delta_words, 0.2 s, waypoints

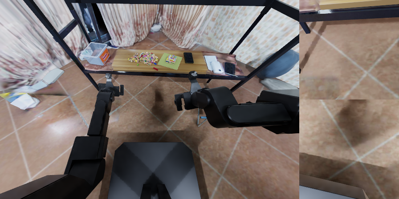R 168 388 219, -11 88 46, 98 1 22, 99. L -241 505 396, -8 51 86, 99 14 1, 99. Base. Camera 622, 0 87 50, 100 1 0

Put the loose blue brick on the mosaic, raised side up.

R right 0 L close 1 B509503499
